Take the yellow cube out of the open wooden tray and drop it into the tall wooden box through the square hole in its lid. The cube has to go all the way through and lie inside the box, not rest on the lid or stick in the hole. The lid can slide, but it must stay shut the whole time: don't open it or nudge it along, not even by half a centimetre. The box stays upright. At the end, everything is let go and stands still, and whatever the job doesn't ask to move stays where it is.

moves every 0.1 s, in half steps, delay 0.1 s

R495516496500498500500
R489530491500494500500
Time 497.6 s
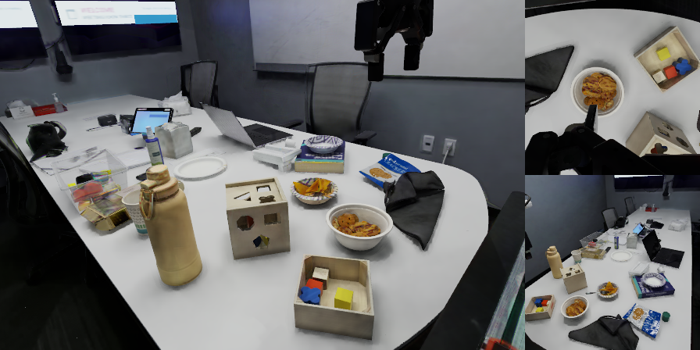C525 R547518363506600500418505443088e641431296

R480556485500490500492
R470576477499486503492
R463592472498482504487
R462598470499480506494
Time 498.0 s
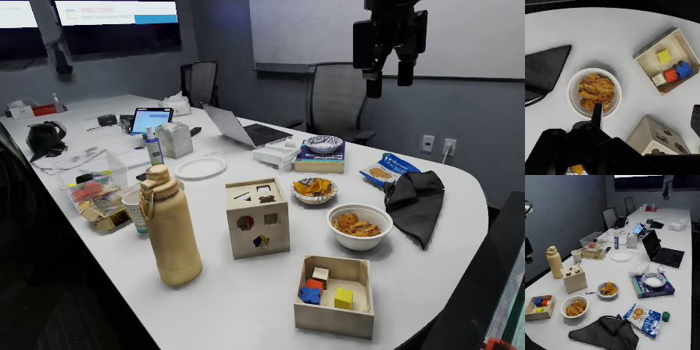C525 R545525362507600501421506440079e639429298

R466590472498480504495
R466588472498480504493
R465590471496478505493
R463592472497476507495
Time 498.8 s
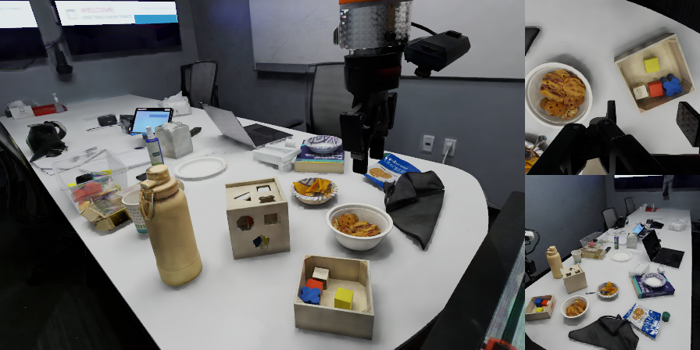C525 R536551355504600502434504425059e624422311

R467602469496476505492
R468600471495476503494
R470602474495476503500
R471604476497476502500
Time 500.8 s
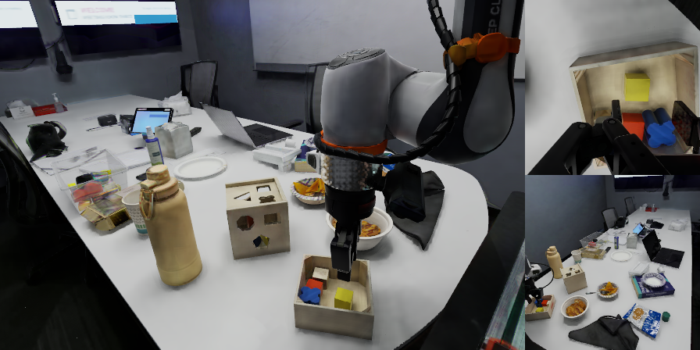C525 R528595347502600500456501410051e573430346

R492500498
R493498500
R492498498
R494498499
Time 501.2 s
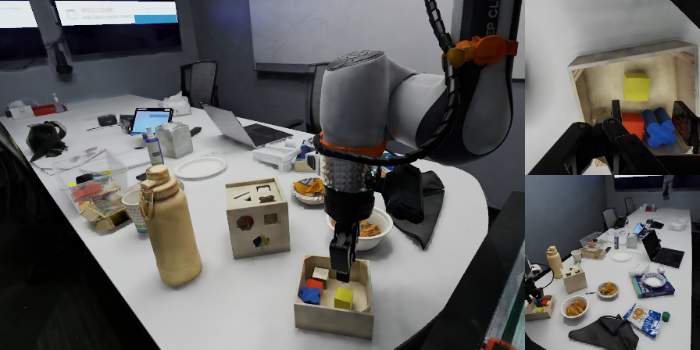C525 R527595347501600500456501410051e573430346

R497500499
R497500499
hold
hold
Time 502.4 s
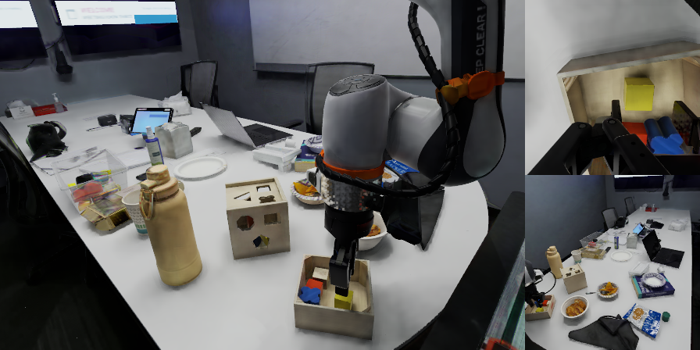C525 R527604347500600500456500410051e562437344

R497540502
R497534502
R498528501
R498524501
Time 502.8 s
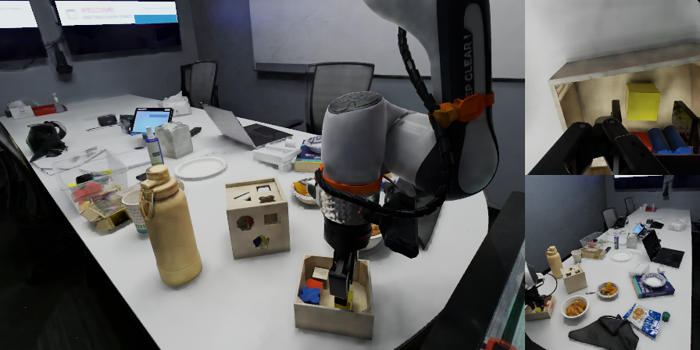C525 R527608347500600500456500410051e556442342

R498524501
R498522501
R498520501
R500514500
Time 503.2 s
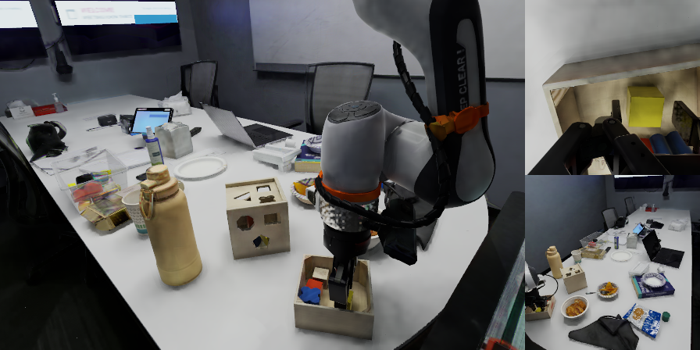C525 R527612347500600500457500410051e553445342

R500510500
R500506500
hold
hold
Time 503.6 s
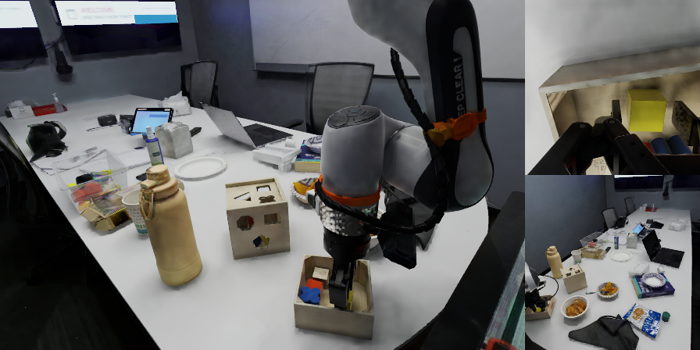C525 R527613347500600500457500410051e551446341

hold
hold
hold
hold
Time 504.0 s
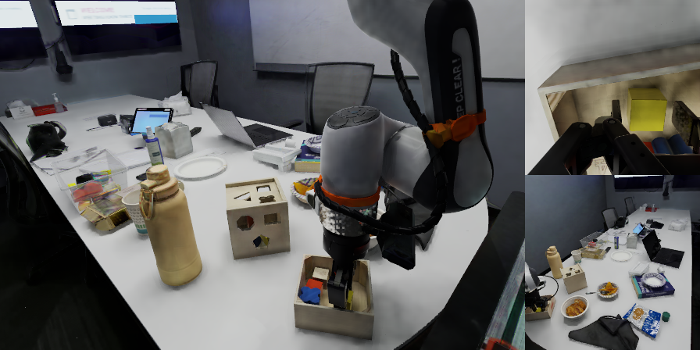C525 R526613347500600500456500410051e551447341

hold
hold
hold
R501498502500496500460
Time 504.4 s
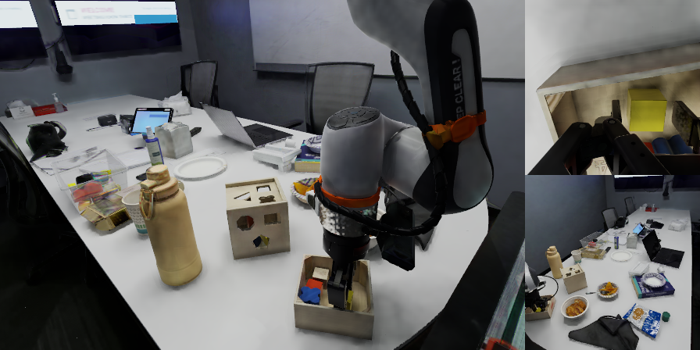C525 R526614347500600500455500411051e551447341

R501498502500496500460
R501498502500498500460
R501498502500498500461
R501498502500500500470
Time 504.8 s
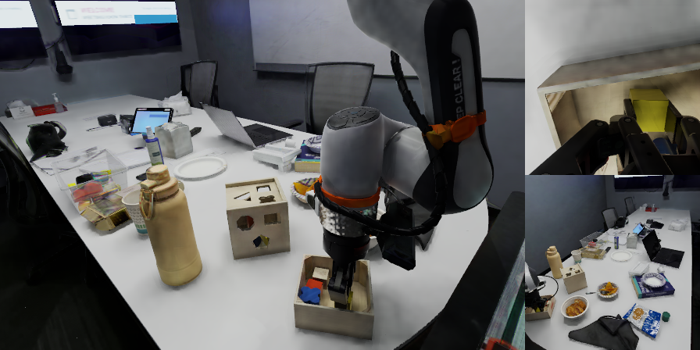C525 R526614347500600500456500410030e551447341

R501498502500500500471
R501498502500500500471
R501498502500500500471
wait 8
R500486500
R500472500
R500450500
R502428499
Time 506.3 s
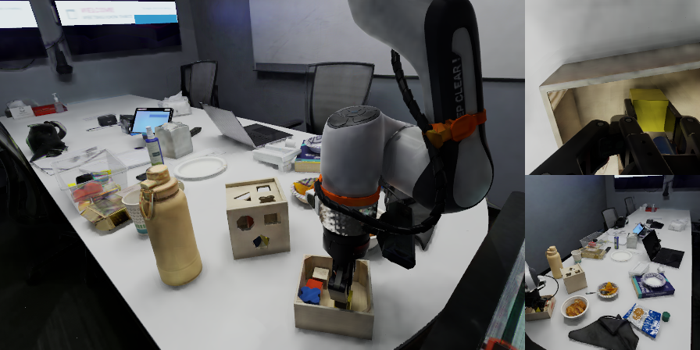C525 R526613347500600500456500410029e552445341

R503402501
R504382502
R498362521502494499490
R493350539503488498490
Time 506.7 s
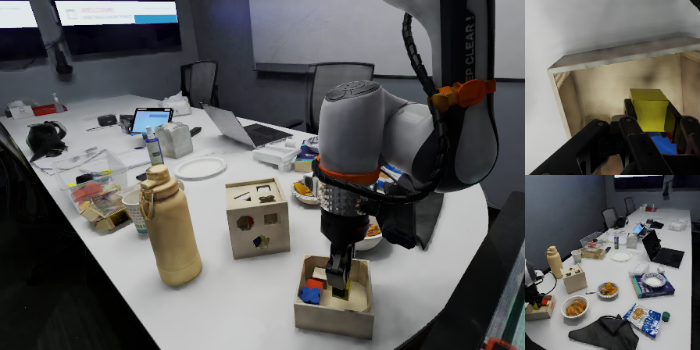C525 R525603346499600498456498410029e563437345

R483352570505478497490
R474360593507470495490e633430447
R469388599507468495490
R463416594505470497490
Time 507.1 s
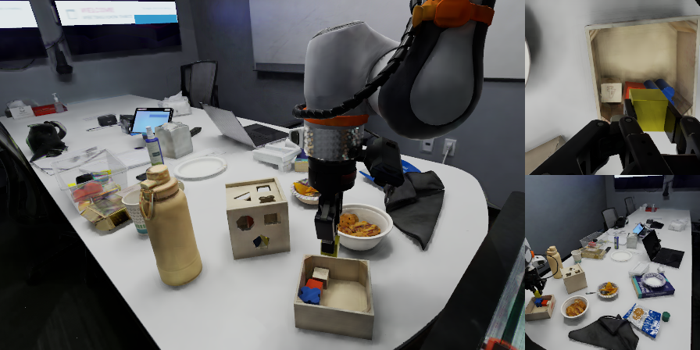C525 R521584356499600498464498407029e582426346

R458438583503472498490
R462462553501478497490
R454472553499480498490
R449476557498478497490
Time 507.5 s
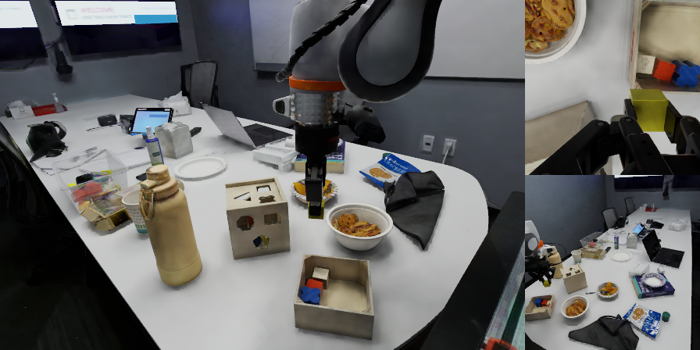C525 R517575369499600501477500403029e588423343

R441476570498476497490
R448484558498482497490
R445492565498480497490
R444498570498478497490
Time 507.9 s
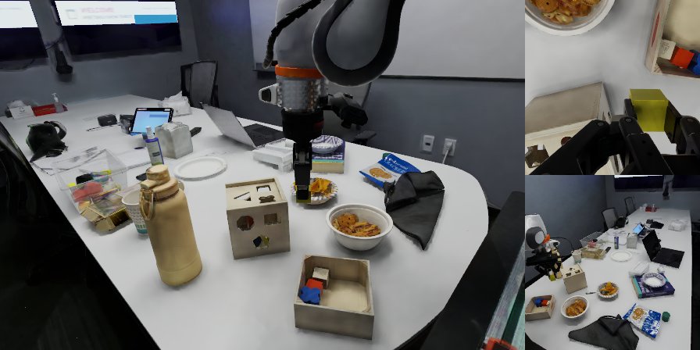C525 R512571378499600501487501401029e588424346

R438498579498476497490
R445500568498482497490
R442504571498482497490
R442506574498480497490
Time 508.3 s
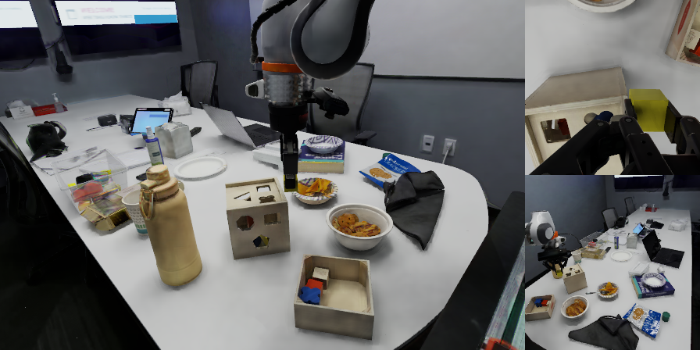C525 R506570388499600501497501400029e586426352

R436506583498478497490
R446506569498482497490
R447508571498484497490
R449512567499486496490
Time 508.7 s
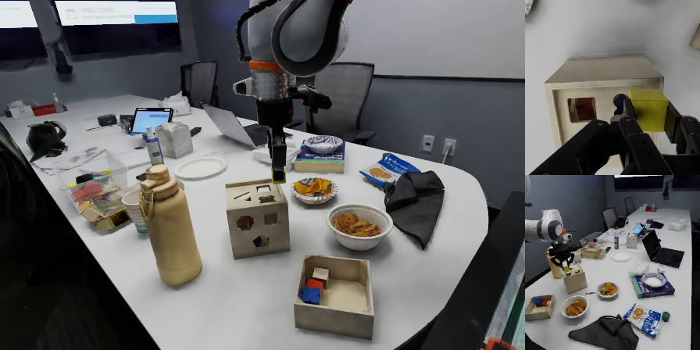C525 R500570398499600500506500400029e583430359

R451512566501488497490
R452512560501490497490
R458512551501492497490
R465516541499494496490
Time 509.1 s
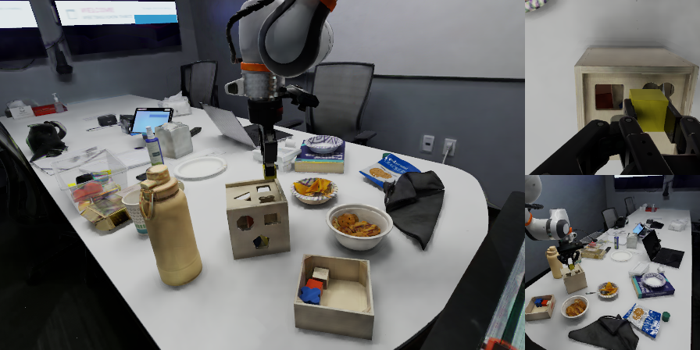C525 R495571406499600500512500401029e580434365

R471518532
R477520526
R477520523
R480520521
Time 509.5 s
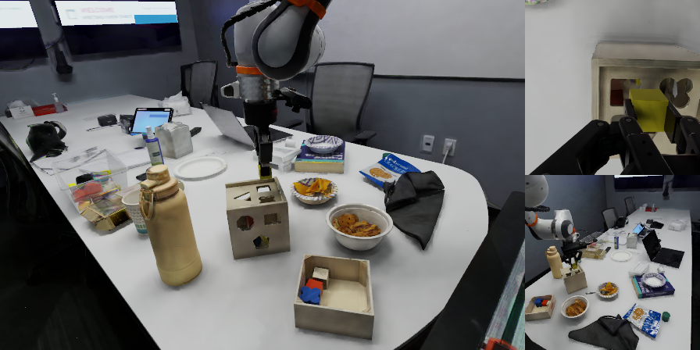C525 R493573410499600499514500401029e579437369

R480518521
R481516518
R481512515
R484508511
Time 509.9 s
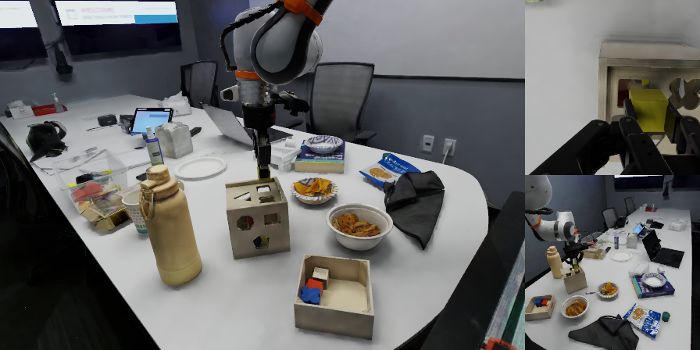C525 R492575412499600499514499401029e578439371

R485506510
R487504506
R487504506
R489502505
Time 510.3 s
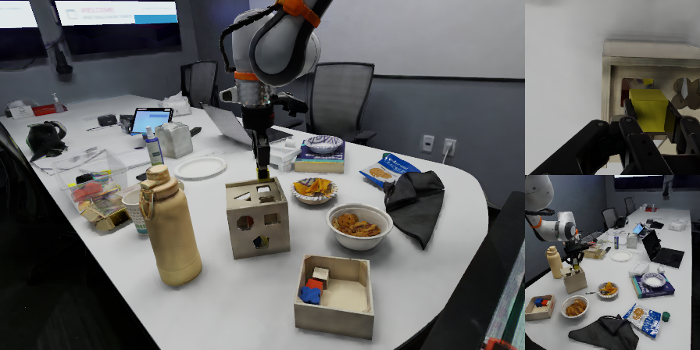C525 R491575412499600499514499401029e577440372

R491502504
R494502502
hold
hold
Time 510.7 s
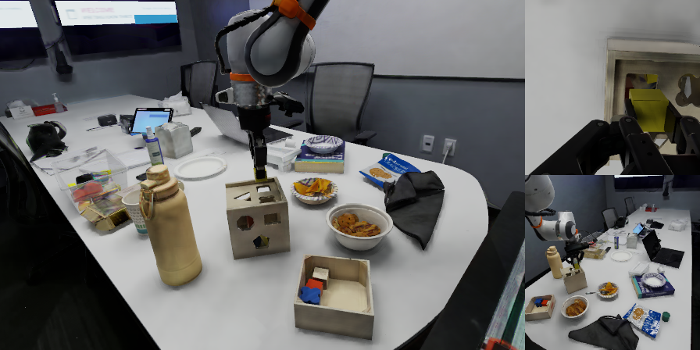C525 R490576413501600500515500401029e576441372

hold
hold
hold
hold
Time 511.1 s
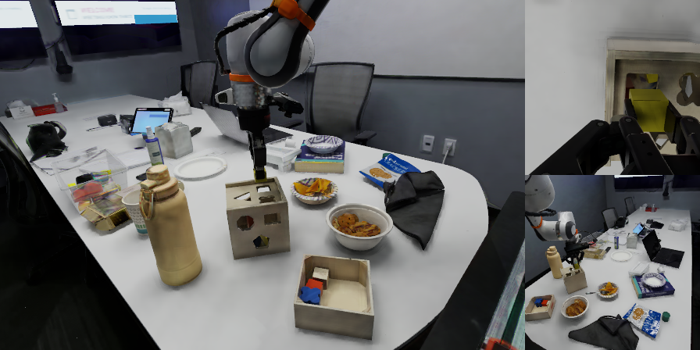C525 R490576413501600500514500401029e576441372

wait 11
R506504498
R509512496
R509516496
R509520499
R504520499
R498522501
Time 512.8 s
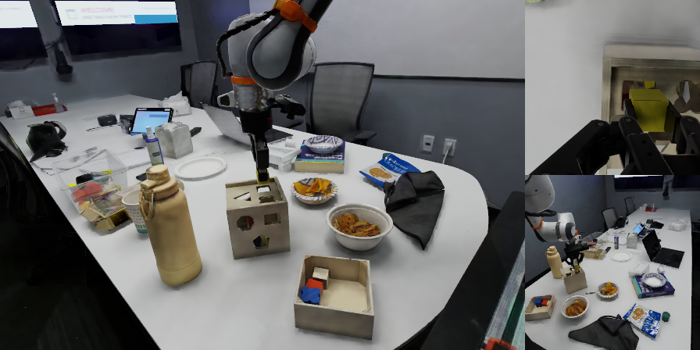C525 R492578412502600499514499401029e576441372

R494526502502502506490
R491524501502502506490
R488522501502502506490
R487518502
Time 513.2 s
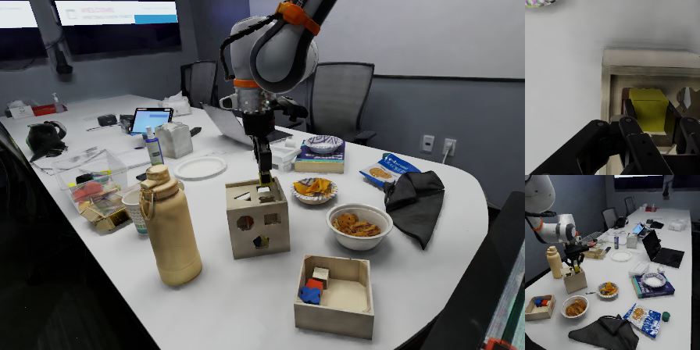C525 R493579412503600500514499401029e576441373

R486516500502500506490
R485514503
R487514502
R488514501
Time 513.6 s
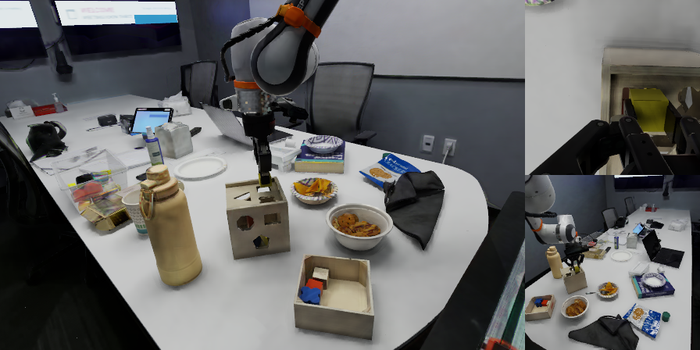C525 R492580412502600501514500401029e575441373

R493510500
R496506501
hold
R498498501
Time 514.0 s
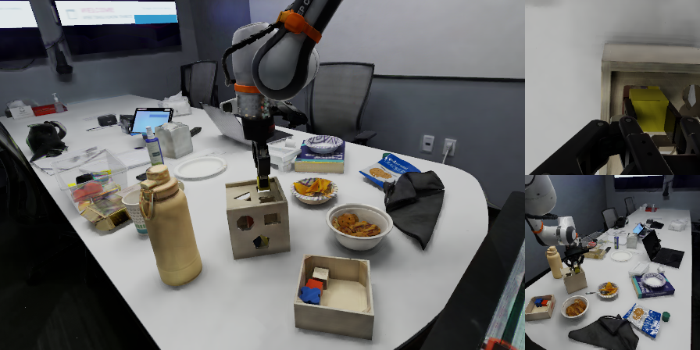C525 R491582412500600500514500401029e575442374

R498496501
R498496501
R499496503
R499496503
R499496503
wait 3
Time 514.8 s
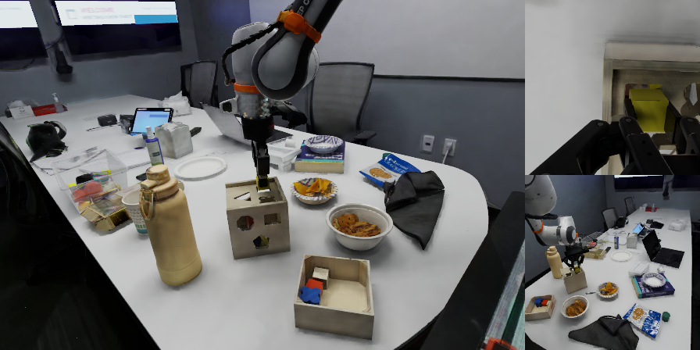C525 R491581412499600501514501401029e575443374

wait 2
R502500499499500498515
R502500499499500498515
R502500499499500498515
R502500499499500498508
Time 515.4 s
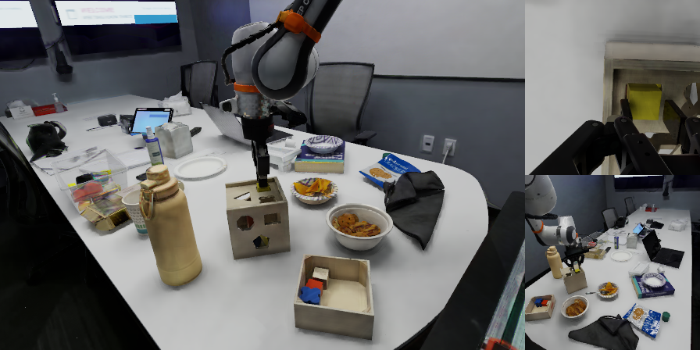C525 R491581413499600501514501401040e575443374

hold
hold
hold
hold
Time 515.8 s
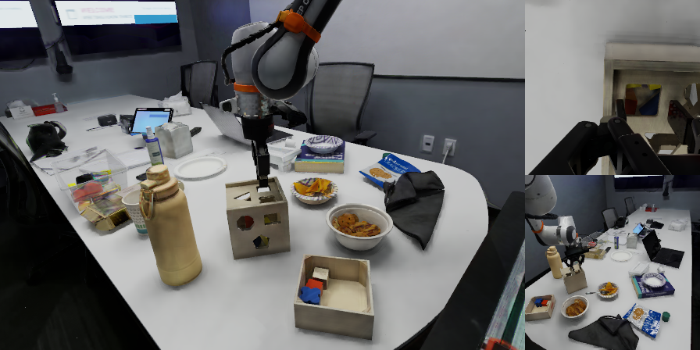C525 R491581413500600501514501401044e575443374

hold
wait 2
R499486498
R499472498
R501450497498500501518
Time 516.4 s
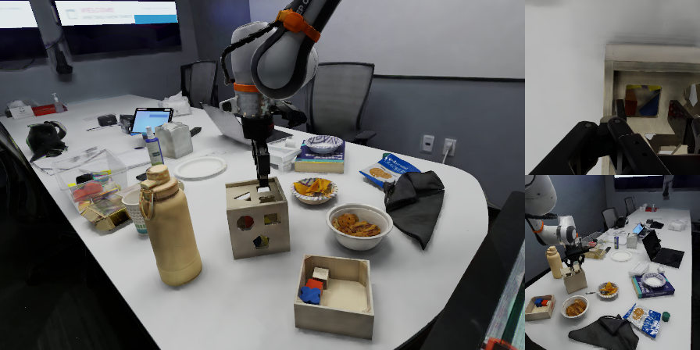C525 R491581413500600501514501401044e575442373

R502430496498500501518
R505408497498500501535
R511394498498498501526
R513400498498498501524
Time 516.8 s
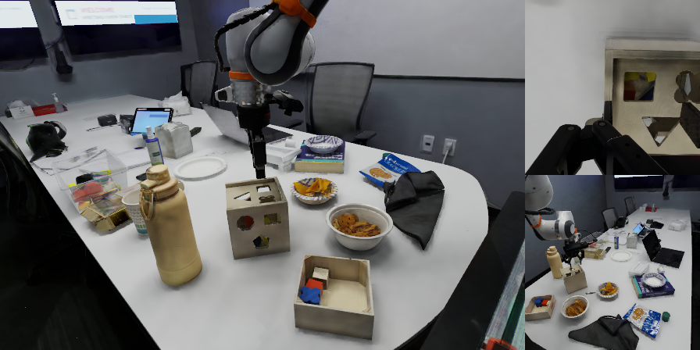C525 R490573413501600501512500401068e577439371

R516410499498498501515
R515442497498498501507
R515468497
R514488495
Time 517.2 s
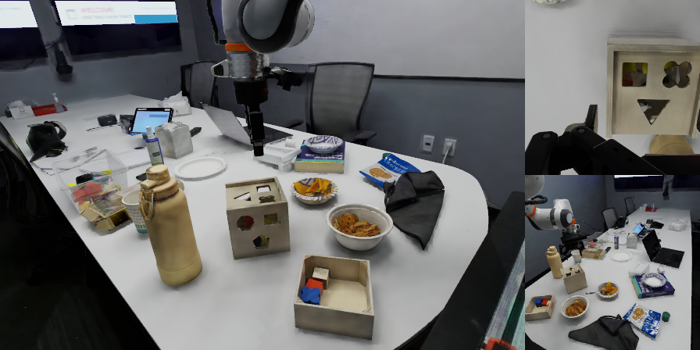C525 R490561413501600501512501401088e580434366

R514498495
R512500496
R512498496
R511498498
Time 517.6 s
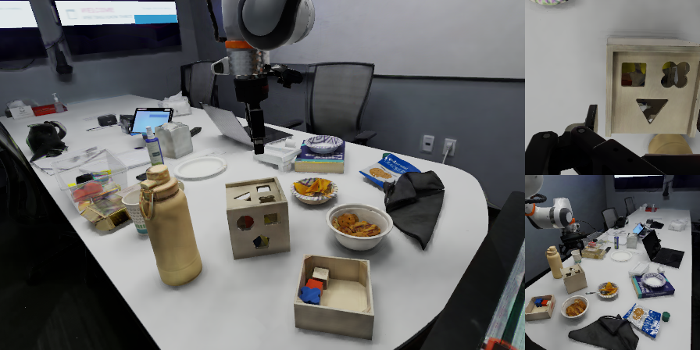C525 R490560413501600501512501401088e581434365

R508496497
R503496498
R501496497
R499496498
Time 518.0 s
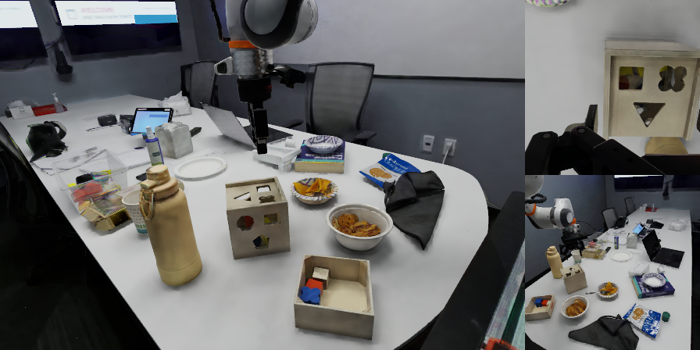C525 R491560413501600499513499401088e582434365

hold
hold
R497502502
R497502502
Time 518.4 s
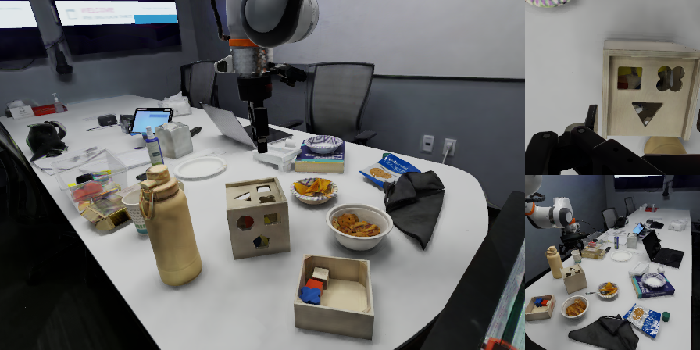C525 R492559412501600500513500401088e582433365

R497502502
R497502502
R497502502
hold
hold
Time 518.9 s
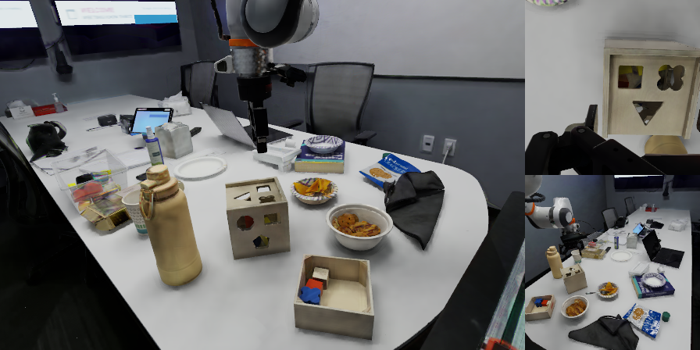C525 R491559412500600500513500401088e582433365

hold
hold
hold
hold
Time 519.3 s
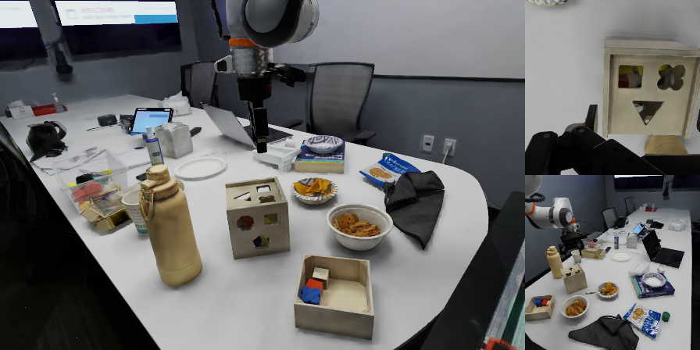C525 R491559412500600500513500401088e582433365

hold
hold
hold
hold
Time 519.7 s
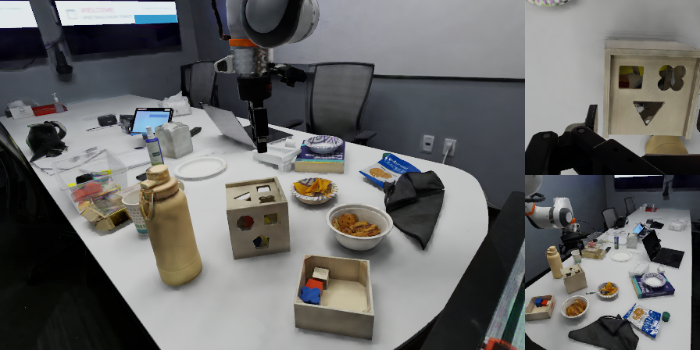C525 R491559412500600500513500401088e582433365

hold
hold
hold
hold
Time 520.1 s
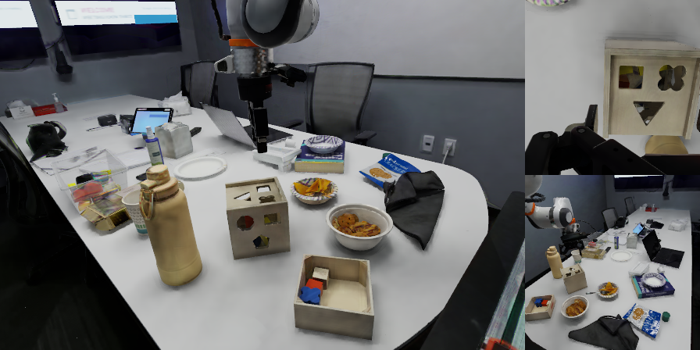C525 R491559412500600500513500401088e582433365

done
